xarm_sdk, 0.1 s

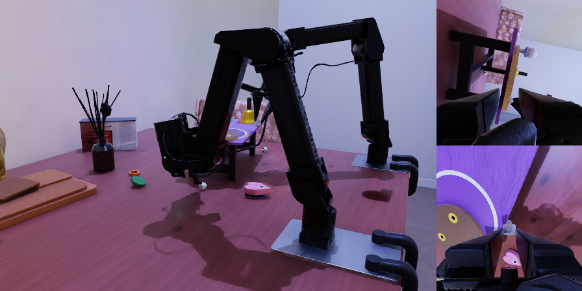R 297 -32 160, 24 22 -94, -76 -56 -33, 18. L 358 197 125, 35 -94 -5, 20 2 98, 26. Camera -182 944 362, 52 -81 -25, -84 -54 0
right.set_servo_cartesian([297.3, -31.8, 160.2, -160.9, 1.7, -52.8])
right.set_gripper_position(174)
left.set_servo_cartesian([357.9, 197.3, 124.7, 93.1, 11.4, 21.1])
left.set_gripper_position(248)

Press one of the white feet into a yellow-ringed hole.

right.set_servo_cartesian([332.5, 1.5, 192.0, -165.0, 24.8, -66.9])
right.set_gripper_position(0)
left.set_servo_cartesian([362.8, 205.2, 117.9, 99.1, 21.4, 26.3])
left.set_gripper_position(266)
